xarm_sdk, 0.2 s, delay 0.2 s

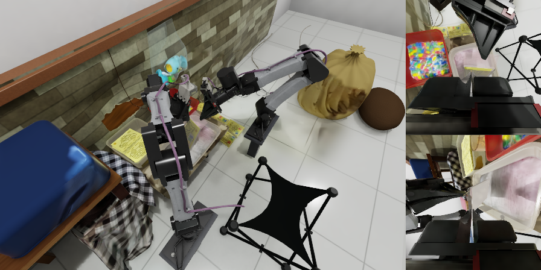R 205 -65 414, 51 75 -42, -13 -42 -90, 2. L 247 -20 423, -23 -73 -65, -97 24 7, 1. Camera -129 400 1032, 35 -50 -79, -82 -57 -1
right.set_servo_cartesian([205.3, -64.8, 414.1, -115.2, -6.6, -31.2])
right.set_gripper_position(18)
left.set_servo_cartesian([247.1, -20.2, 423.4, 174.2, -49.3, -99.7])
left.set_gripper_position(6)

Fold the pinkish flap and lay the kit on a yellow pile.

right.set_servo_cartesian([205.2, -64.9, 413.9, -115.3, -6.5, -31.2])
right.set_gripper_position(0)
left.set_servo_cartesian([247.3, -26.4, 447.0, 178.6, -51.9, -104.2])
left.set_gripper_position(0)
